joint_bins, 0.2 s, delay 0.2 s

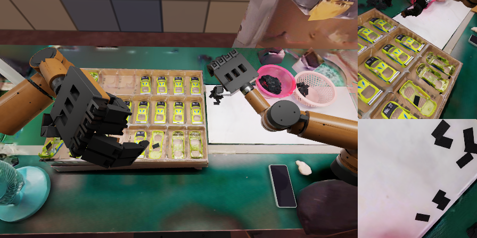R joints 149 -72 19 65 134 41 89, 664 -164 127, 22 -2 -98, -97 10 -22, 63, tips -96 -72 151, -113 -136 153, -89 -155 151, -37 -90 43, -19 -109 34. L joints -143 -57 -48 65 -159 -99 -58, 305 167 357, 1 -49 -87, -26 -84 47, 67, tips -95 70 152, -115 139 154, -91 159 152, -37 90 43, -19 109 34. Camera 180 44 776, 41 -4 -91, -3 -100 3

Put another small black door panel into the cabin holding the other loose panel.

127 129 122 110 109 126 155 106 128 128 128 128 128 128 128 128 128 128 128 128 128 128 128 128 128 128 128 128 128 128 112 128 128 128 128 128 128 128 128 128 128 128 128 128 128 128
